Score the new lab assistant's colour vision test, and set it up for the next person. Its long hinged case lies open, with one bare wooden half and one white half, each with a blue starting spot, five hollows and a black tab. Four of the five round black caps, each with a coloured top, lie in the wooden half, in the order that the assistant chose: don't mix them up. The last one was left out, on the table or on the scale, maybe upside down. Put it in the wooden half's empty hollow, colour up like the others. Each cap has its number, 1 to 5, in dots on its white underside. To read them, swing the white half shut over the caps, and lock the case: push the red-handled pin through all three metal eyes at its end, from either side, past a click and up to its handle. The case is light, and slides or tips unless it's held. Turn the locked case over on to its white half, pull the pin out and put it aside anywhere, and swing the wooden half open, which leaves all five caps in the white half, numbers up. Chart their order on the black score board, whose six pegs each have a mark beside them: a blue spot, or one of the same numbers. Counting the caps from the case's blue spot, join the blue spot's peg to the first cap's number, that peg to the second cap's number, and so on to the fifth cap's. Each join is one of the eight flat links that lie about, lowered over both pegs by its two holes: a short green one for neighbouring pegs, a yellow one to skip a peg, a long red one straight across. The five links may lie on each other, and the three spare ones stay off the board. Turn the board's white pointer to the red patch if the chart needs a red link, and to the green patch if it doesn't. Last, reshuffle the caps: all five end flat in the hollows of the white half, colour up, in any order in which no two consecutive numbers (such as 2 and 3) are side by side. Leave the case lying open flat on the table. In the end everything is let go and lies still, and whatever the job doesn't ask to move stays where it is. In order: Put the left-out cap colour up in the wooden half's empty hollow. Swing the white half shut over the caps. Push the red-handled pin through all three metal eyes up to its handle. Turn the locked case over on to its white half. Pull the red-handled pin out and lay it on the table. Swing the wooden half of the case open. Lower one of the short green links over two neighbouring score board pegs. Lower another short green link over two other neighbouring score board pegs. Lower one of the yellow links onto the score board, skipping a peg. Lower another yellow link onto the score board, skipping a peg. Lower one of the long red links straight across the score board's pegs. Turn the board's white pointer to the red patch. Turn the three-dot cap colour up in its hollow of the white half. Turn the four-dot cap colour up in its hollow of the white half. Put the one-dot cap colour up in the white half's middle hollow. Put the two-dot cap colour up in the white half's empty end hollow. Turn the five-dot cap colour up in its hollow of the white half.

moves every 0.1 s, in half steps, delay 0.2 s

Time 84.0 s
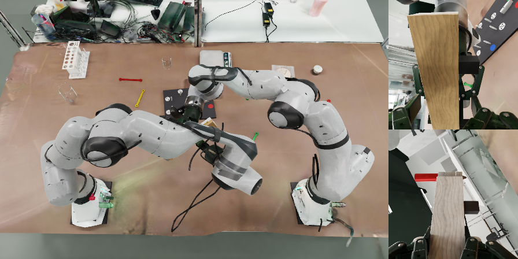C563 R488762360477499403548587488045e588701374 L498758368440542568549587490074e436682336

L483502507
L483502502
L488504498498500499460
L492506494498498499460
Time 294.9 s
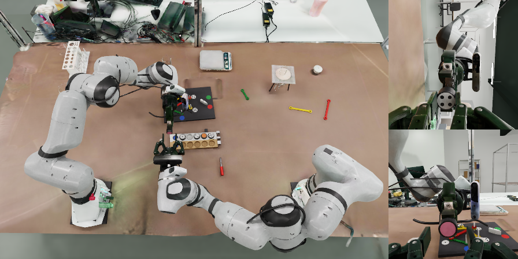C563 R471782385498501600600500502056e572729276 L471781388502501400500400499029e405708395

R497494505
R496494503
R496494503
R496494503
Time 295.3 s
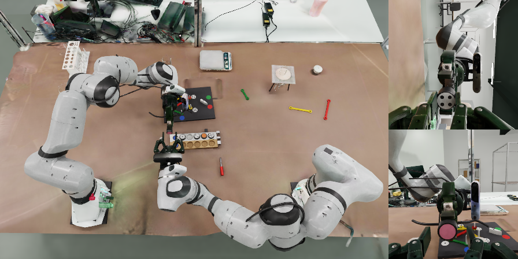C563 R471782387498501600600500502056e572729277 L471781388502501400500400499029e405708395

R496494503
R498496504
R498498504
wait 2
R499500502
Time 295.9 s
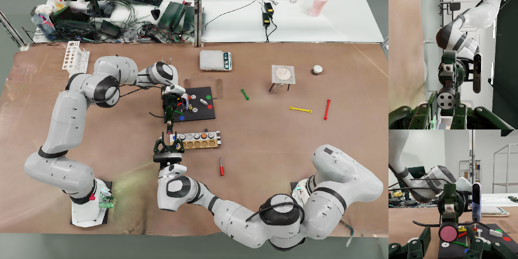C563 R471782387498500600600499502056e572729277 L471781388502501400500400499029e405708395

R499500502502500501460
R500500500502500501460
R498498499500500500460
R498498499499500502460
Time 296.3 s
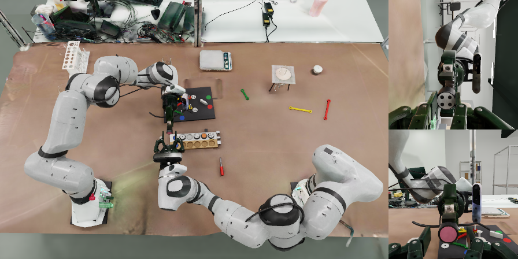C563 R471782387497499600600499503048e572730277 L471781388502501400500400499029e405708395

R499498497499500502471
R499498497499500502471
R499498497499500502471
hold
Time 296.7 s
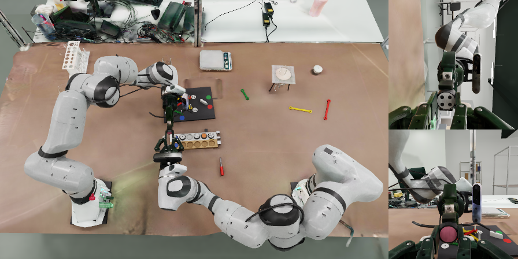C563 R471782387497499600600499503029e572730277 L471781388502501400500400499029e405708395

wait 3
L499502502500502500527
L500502500500502500527
L500502500500502500527
L500502500500502500520
R502506501 L499502502500500500507
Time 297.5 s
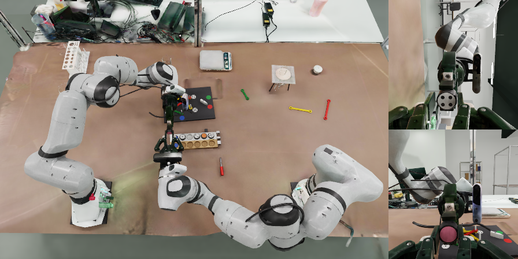C563 R470781387497499600600500503029e572730277 L471781388502500400500400500042e405708395

R504506502
R504506502
R504506502
R504506502
R504506502
R504506502
R503504504
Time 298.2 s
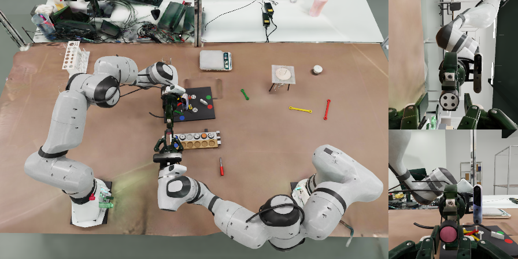C563 R470781387497499600600500503029e572730277 L471781388502501400500400499055e405708395

R504502493 L500500530
R503502481 L498498560
R503500472 L497498575
R507502470493508505490 L485502589
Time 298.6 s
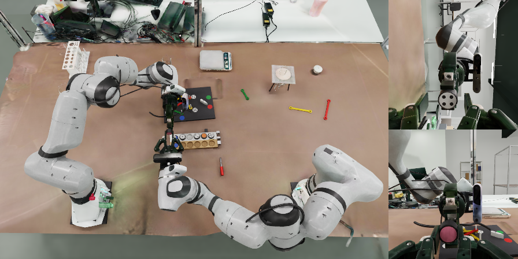C563 R470782387497499600600500503029e572730277 L471781389502501400499400499055e405709396

R514504469487514511490 L474506593
R514506473483518516490 L471508586
R515508483479520518490 L455508582
R514510494477522522490 L440510579
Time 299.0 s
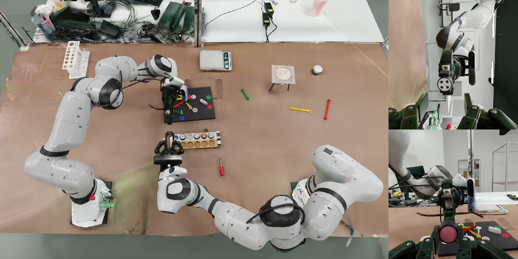C563 R471783384499502600600502501029e572730276 L470780401503500400498400500055e405718398

R514512503476522519490 L438508571
R513516509472526524490 L454508550502502505500
R515520510468530526490 L473508531503502506500
R518522509466532530490 L488508514503502506500
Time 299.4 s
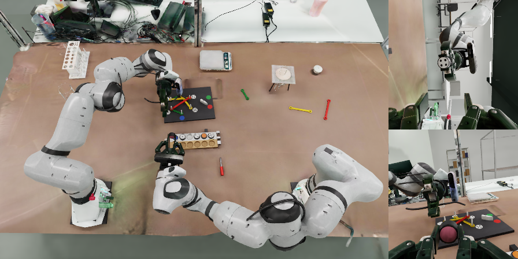C563 R474785384508511599599511491029e571727278 L462780411503499400498400501055e403729401

R516524508465534529490 L495504506503504506500
R517524507464534531490 L496500503503504506500
R518524505464534531490 L496500503504504505500
R517524502464532531490
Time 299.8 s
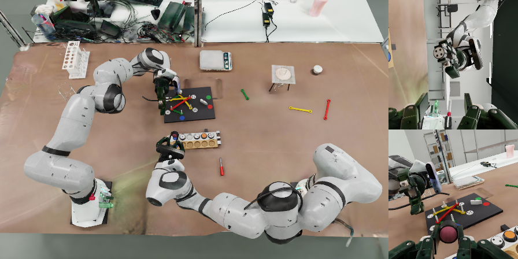C563 R477788387519528594594522474029e569722284 L460781414503499400498400501055e403733401

R518524500464532531490
R519524499464532531490
R519524499465534529490
R522524498465534529490
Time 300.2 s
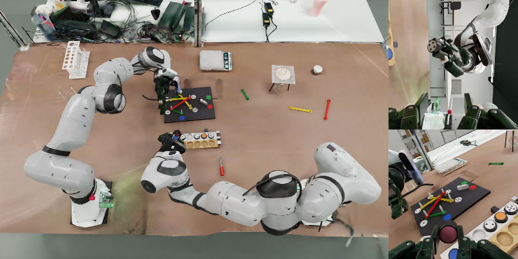C563 R480792390527547584585530456029e567717291 L460781414501501400500400499055e403733401

R522524498465534529490
R522524498464532531490
R522524498464532531490
R522526496462532530490
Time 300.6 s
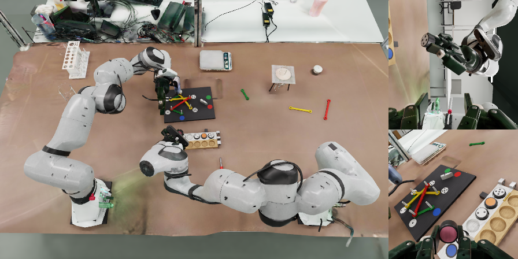C563 R483795392531563571571534439029e566711298 L460781414501501400500400499055e403733401

R522528496461530532490
R522528496463530532490
R522526496463530532490
R522526493463530532490
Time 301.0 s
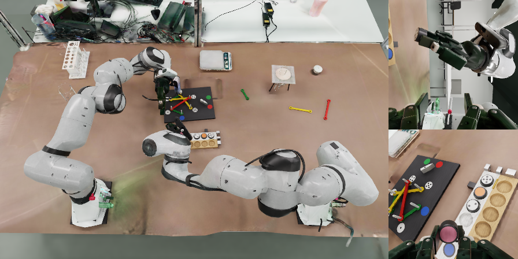C563 R485798394531578554555532423029e566706305 L460781414501501400500400499055e403733401

R522526493463530532490
R520524492463532532490
R520522492463532532490
R519522494463530532490e529442558
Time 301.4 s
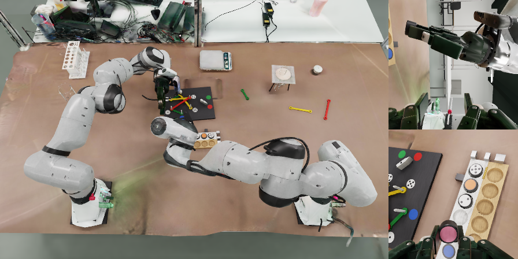C563 R489802396525590536538525411029e568699312 L460781414502501400500400499055e403733401

R519520494465530533490e530444559
R519524494464530535490
R518524491462528534490
R513516489472518524490
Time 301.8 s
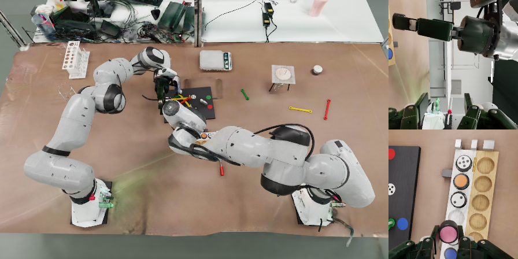C563 R491806399514597518519515403029e570694319 L460781414502501400500400499055e403733401

R507518486480508517490
R499518484487502511490
R497522480491498509490
R497522485494498508490
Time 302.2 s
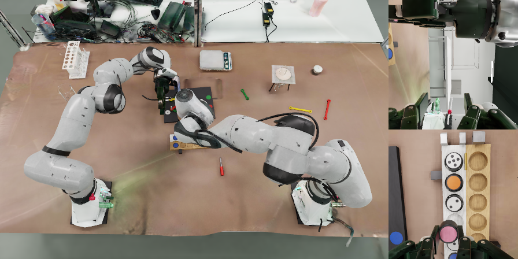C563 R494810400505600505506504400029e572690326 L460781414502501400500400499055e403733401

R497522489495496506490
R498522495495496506490
R497522496495496506490
R498522499495496506490
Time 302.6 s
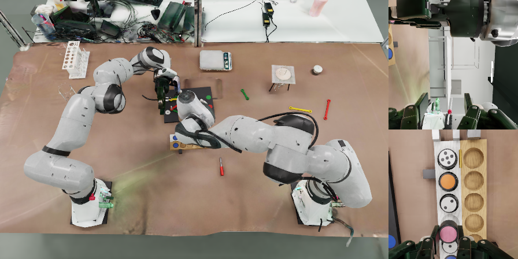C563 R494813398503600503505503400029e572691326 L460781414502501400500400499055e403733401

R496518498495496504490
R496514500498496504490
R494510499
R494510499
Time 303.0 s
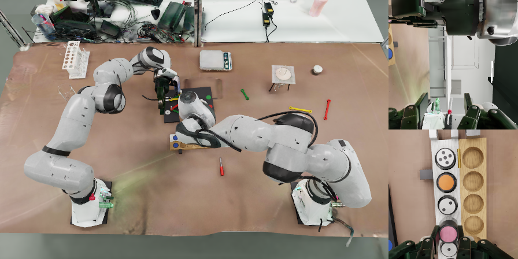C563 R494814398502600501504501400029e572691327 L460781414502501400500400499055e403733401

R494510499
R496510498
R497510501
R499508502
R499506502
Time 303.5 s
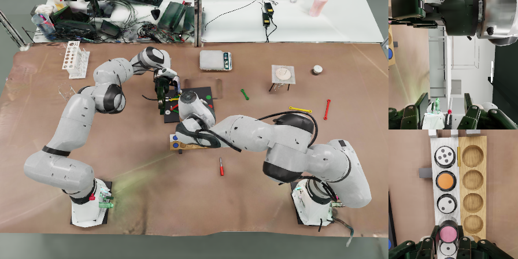C563 R494815398501600501505501400029e572691327 L460781414502501400500400499055e403733401

R499504502
hold
hold
hold
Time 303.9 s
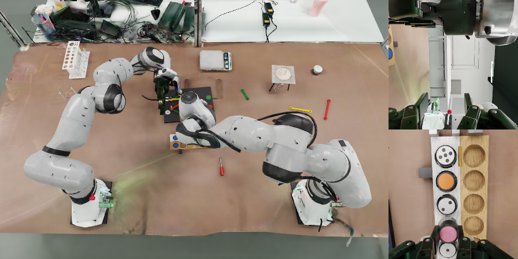C563 R494816398501600501506501400029e572691327 L460781414502501400500400499055e403733401

hold
R496504503
R496510503
R495512504
R497516505
R495518504
R495514504
R494510503
